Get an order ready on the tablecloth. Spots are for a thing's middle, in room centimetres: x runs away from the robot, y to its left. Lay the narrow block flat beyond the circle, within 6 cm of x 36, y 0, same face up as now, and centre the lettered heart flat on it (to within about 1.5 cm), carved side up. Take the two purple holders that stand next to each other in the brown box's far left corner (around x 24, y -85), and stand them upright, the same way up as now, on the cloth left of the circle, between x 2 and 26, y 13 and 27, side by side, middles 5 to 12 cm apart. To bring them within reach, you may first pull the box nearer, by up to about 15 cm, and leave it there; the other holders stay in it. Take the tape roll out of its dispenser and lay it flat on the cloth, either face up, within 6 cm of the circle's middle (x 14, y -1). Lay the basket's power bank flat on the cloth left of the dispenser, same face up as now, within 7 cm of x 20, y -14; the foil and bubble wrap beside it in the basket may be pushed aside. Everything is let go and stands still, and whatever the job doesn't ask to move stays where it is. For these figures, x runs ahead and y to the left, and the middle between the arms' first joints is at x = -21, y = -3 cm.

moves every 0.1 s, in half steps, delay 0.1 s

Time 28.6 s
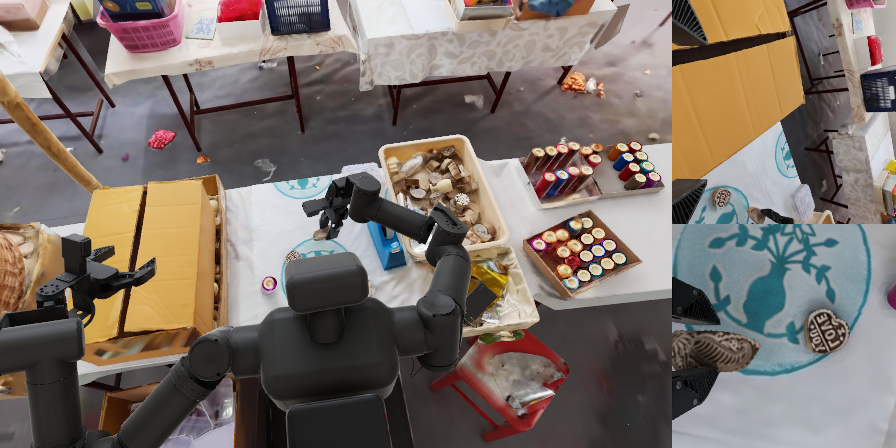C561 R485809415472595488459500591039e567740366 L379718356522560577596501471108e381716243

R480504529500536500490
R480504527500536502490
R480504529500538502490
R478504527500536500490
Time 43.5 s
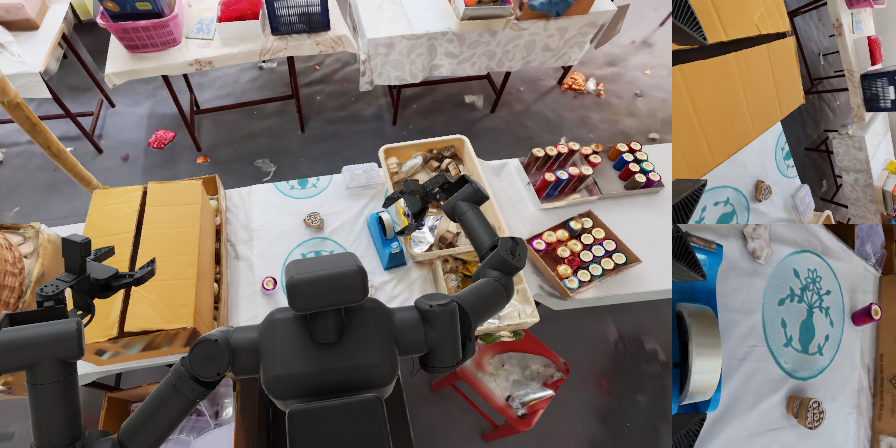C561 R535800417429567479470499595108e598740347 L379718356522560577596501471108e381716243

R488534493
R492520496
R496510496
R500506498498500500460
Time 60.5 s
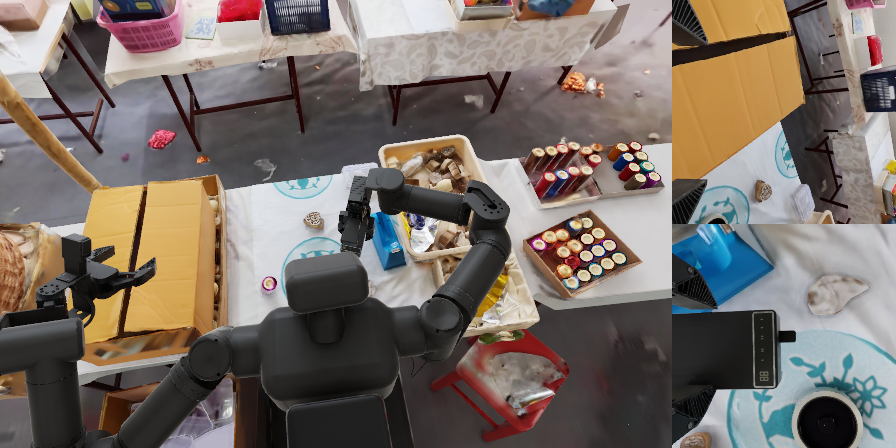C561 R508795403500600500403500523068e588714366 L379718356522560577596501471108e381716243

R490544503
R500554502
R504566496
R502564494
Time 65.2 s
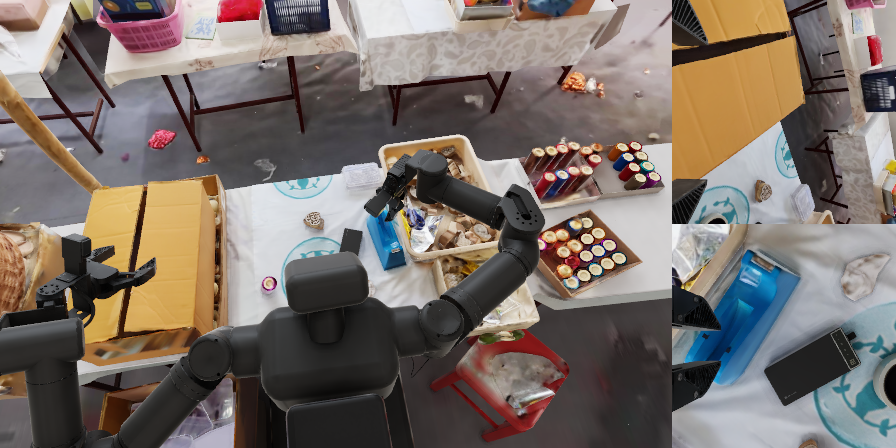C561 R539784420487599504432488572030e605706352 L379718356522560577596501471108e381716243

R785492565511620515500e575488388
R813496523511624513500e565494380
R830504472512622509500e554500375
R818514417508616506500e542506374
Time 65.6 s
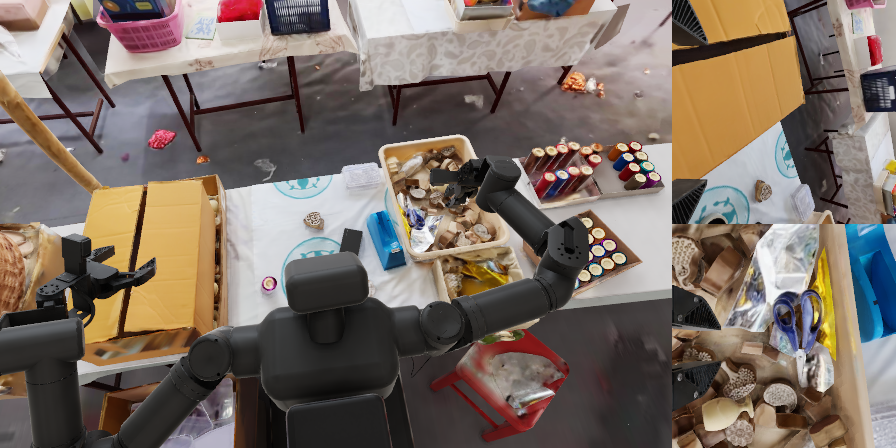C561 R606783429491596527524476594030e620704327 L379718356522560577596501471108e381716243

R790526371504608504500e527508381
R742532348500594502500e516512395
R681532349498578502500e507516412
R622526375498556502500e502512434
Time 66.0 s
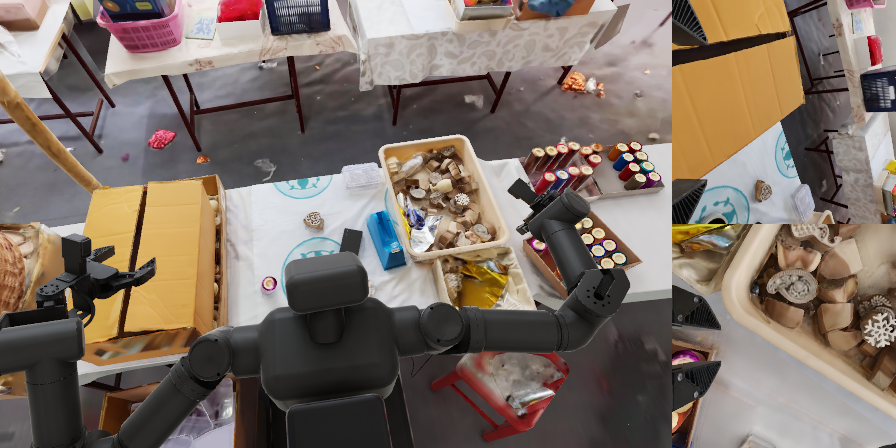C561 R658789400509596527580476556030e625706307 L379718356522560577596501471108e381716243

R565516422500532502500e500508460
R524506471500512502500e499502486
R502500496
hold
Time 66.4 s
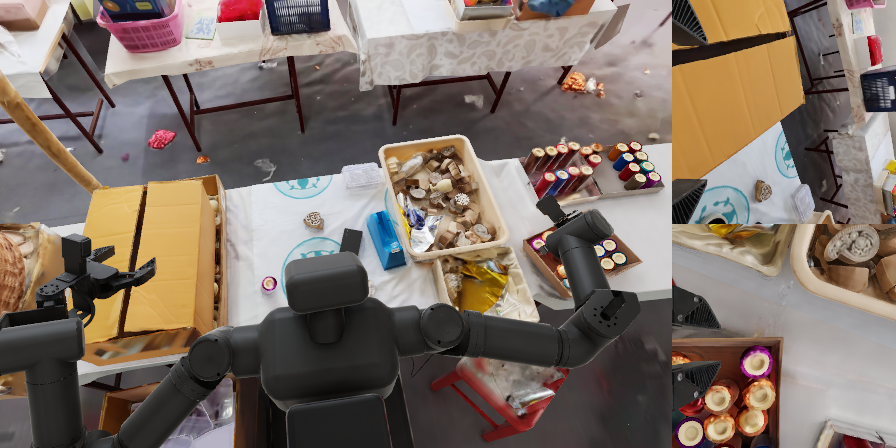C561 R667792390512596525587477544030e625707300 L379718356522560577596501471108e381716243

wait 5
R498530504
R498560506
R500574498
R502574498
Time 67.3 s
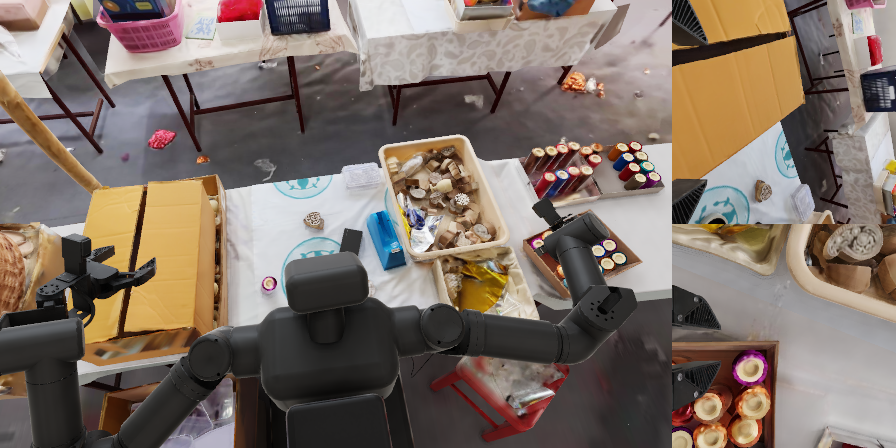C561 R666801391511596526587478544030e625708303 L379718356522560577596501471108e381716243

R502574500
R502574498
R504564502
R504556504
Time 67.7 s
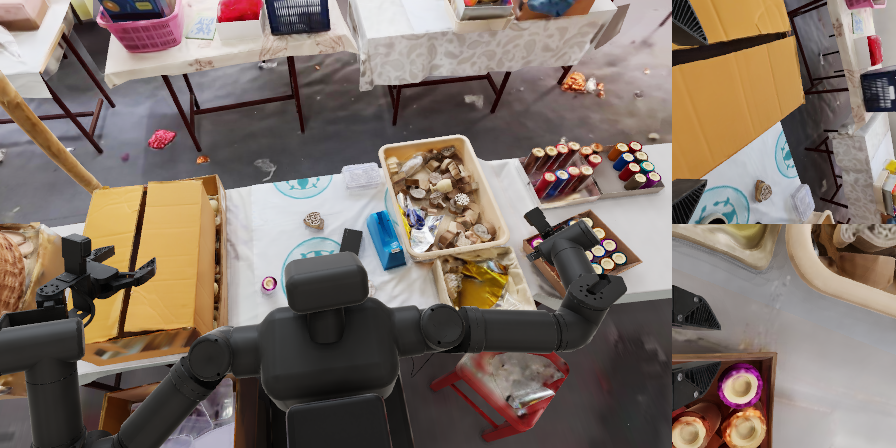C561 R666815393511596527587478544030e624708310 L379718356522560577596501471108e381716243

R501534510
R501518512
R505512512
R512516507
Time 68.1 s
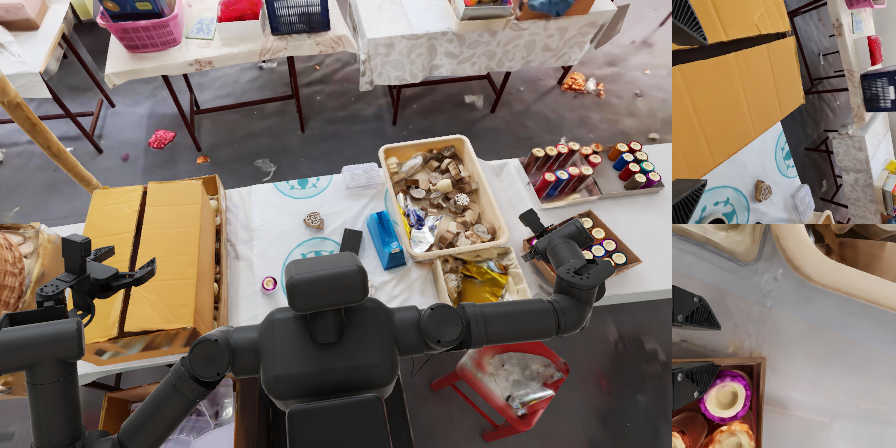C561 R665820397511596526587478544030e623708318 L379718356522560577596501471108e381716243

R514516499
R510512497
R496496494
R484482493
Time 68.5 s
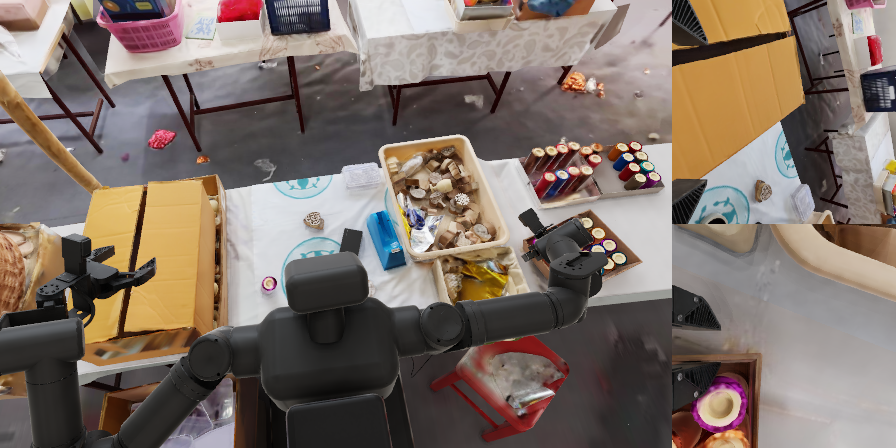C561 R666822396512596525587478545029e622708321 L379718356522560577596501471108e381716243

R472480526
R466486558
R473492548
R489498523
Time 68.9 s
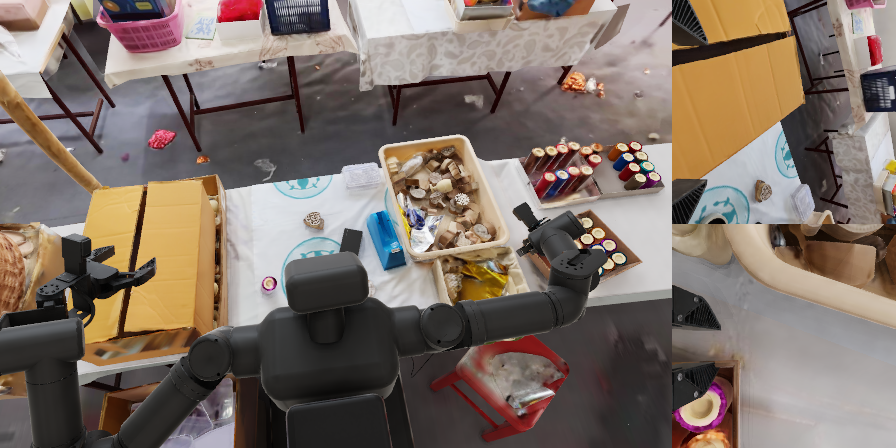C561 R661819402511596525587478544030e622708322 L379718356522560577596501471108e381716243

R502504506
R504504504
R506504502
R512504505
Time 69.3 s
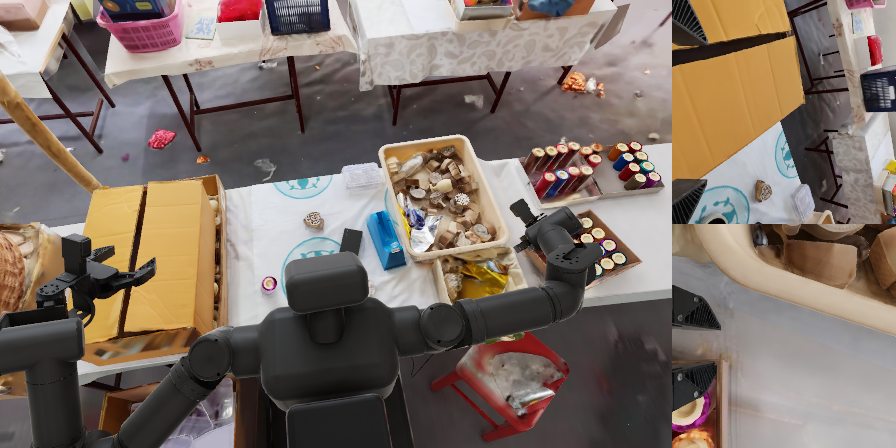C561 R660819404512596525587478544030e621708325 L379718356522560577596501471108e381716243

R516506507
R524508499
R527510488
R525510477
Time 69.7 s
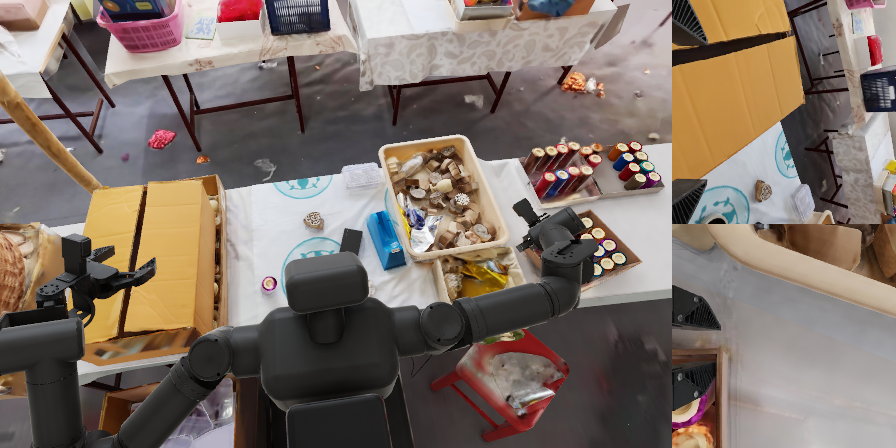C561 R664820405511596526587478545029e621708327 L379718356522560577596501471108e381716243

R520512471
R513508479
R509504485
R496460494500514498500
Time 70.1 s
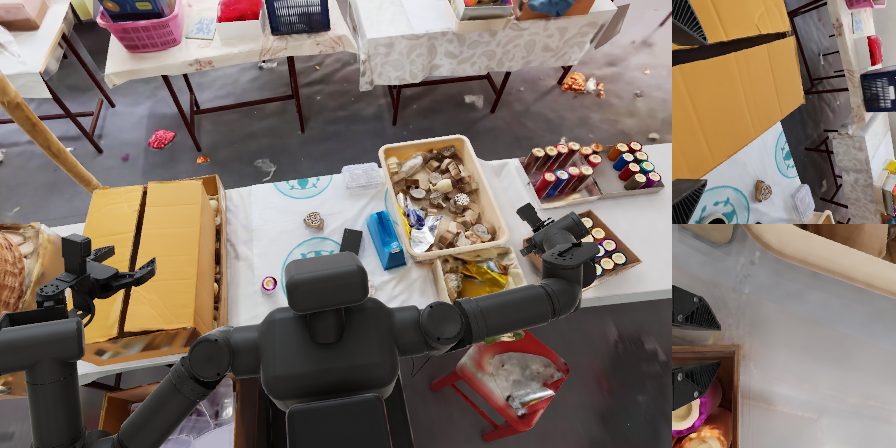C561 R666822402511596526587478545029e621708325 L379718356522560577596501471108e381716243

R488418499500530498500
R489430521510536503540
R501468524516534505540
R514492501512534505540
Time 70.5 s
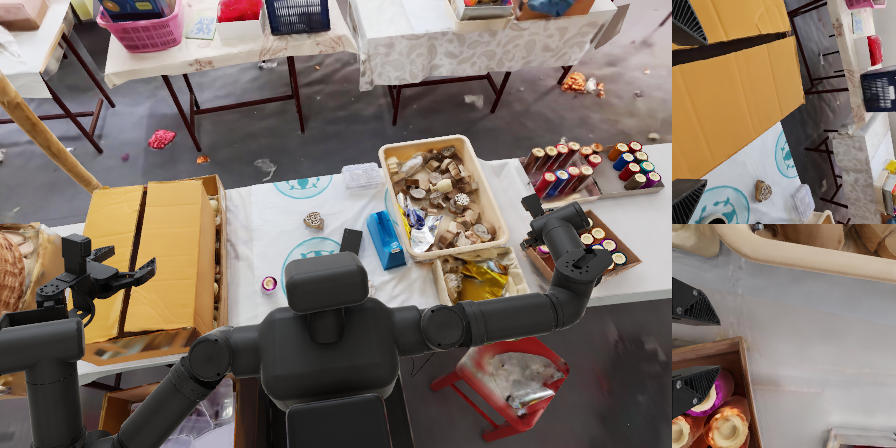C561 R664811402516596525594478525048e622707321 L379718356522560577596501471108e381716243

R518494497510534505528
R518494499510536505516
R518492499510536503508
R516492501510534503500
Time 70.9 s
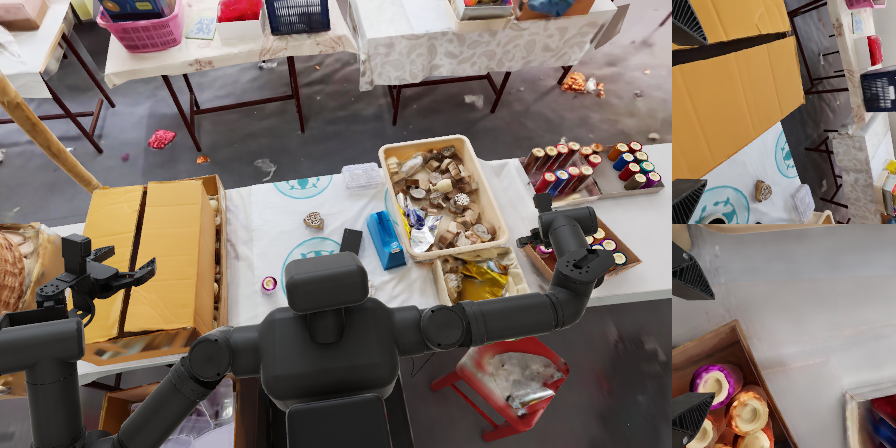C561 R667810402520594528598481494085e622706321 L379718356522560577596501471108e381716243

R516494499510534503500
R518496497510534503500
R518496497512534505500
R520496495512536505500
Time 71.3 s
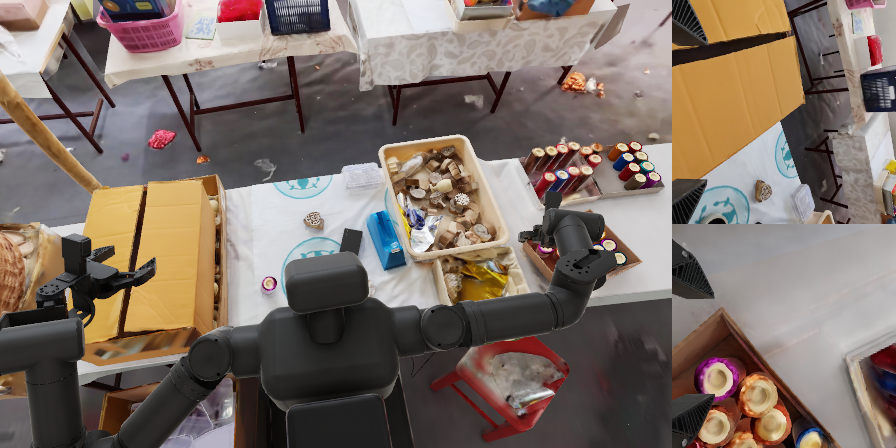C561 R670809403524592530594486469085e622706321 L379718356522560577596501471108e381716243

R520496493510536503500
R518496495510534503500
R516496495510536505500
R516498493508532504500
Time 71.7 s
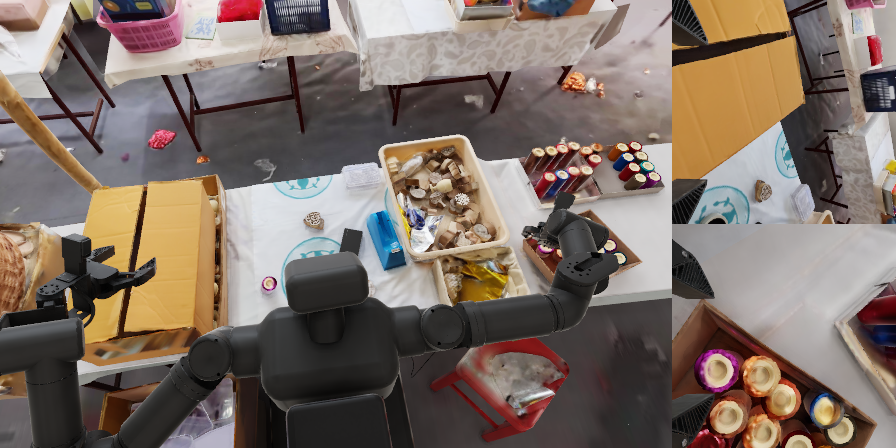C561 R672808403529591531584491447085e623707320 L379718356522560577596501471108e381716243

R516500493506528502500
R515500491506522500500
R512500493506522502500
R510502493506526504500
